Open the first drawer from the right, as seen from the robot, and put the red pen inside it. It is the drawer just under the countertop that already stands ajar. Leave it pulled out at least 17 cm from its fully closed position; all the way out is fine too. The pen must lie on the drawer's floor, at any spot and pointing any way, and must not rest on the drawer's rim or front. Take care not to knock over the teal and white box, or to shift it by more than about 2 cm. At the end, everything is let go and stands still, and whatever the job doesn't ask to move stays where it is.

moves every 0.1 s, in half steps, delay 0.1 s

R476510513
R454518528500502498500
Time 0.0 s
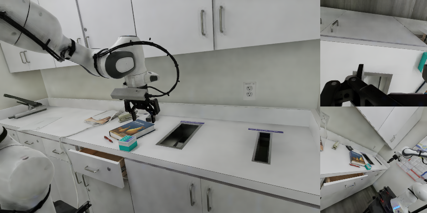C516 R476574437501599516408495538088e399481339

R433526542502504499491
R418530553505506497491
R414532554505506497493
R436520536505506497500
R438518535505506497494
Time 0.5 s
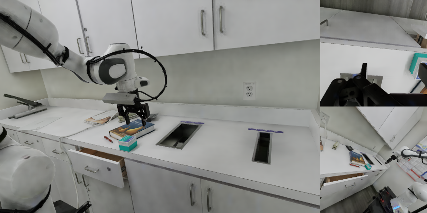C516 R465580444502599515408496539079e398480339

R436518538507506497494
R426522544507506497500
R438518535506504499500
R436520536504506499495
R435522540504506499495
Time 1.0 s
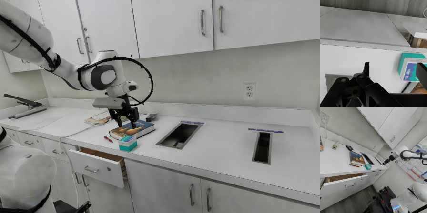C516 R453584451504599516409497541072e397480341

R425528548505506497500
R439524539504506499500
R437526541504506499494
R437526543504506499494
R427528549504506499495
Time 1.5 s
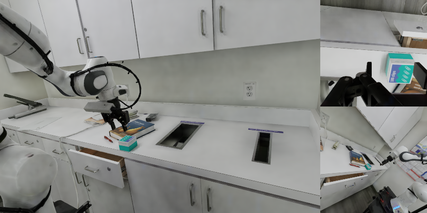C516 R442588457506598517410498543064e397480343

R441524540504504499500
R439526541504506499494
R437526543504506499494
R427530549505506497495
R442524538
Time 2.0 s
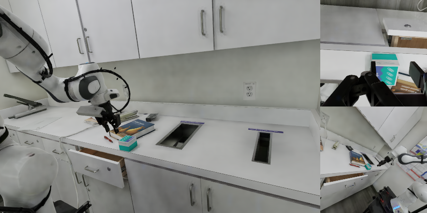C516 R430592464507598519411498545055e397480348

R441526542503504497494
R442526544503504497494
R432528552503506497495
R446520545
R441522550502504499495
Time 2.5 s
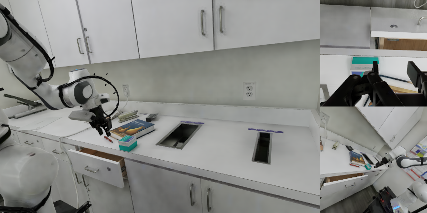C516 R418598470509598520411499546049e397480354

R440522554502504499494
R431526560503504497500
R443522550
R440524554
R439526558502504499500
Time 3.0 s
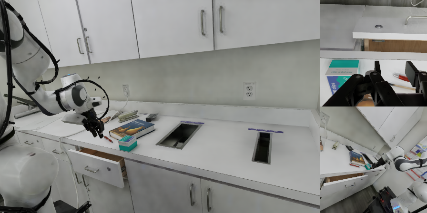C516 R406602477511597521412500548044e398480362

R430528564
R443524552
R440526556502504500493
R441528558502504500493
R438528562502504500495
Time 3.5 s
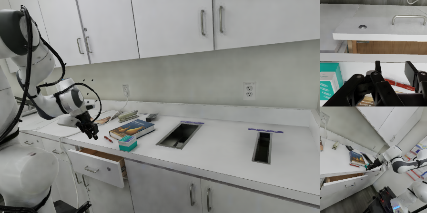C516 R396607484513597521413501549039e400482372

R442526554
R449524550
R459520544
R466516539
R474512533
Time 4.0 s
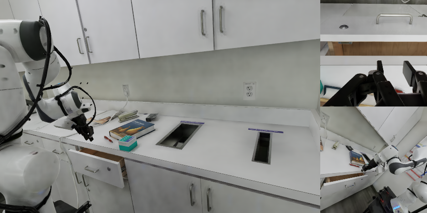C516 R386611492512597522413499550037e402485381

R479510528
R484508525
R487506522
R487506520
R487504520
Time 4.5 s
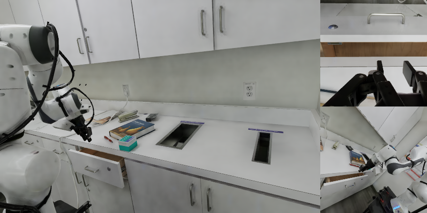C516 R382614495511597522413498550037e402487386

R492504517
R497500514
R502500511
R504498509499502494500
R504498507499502494500
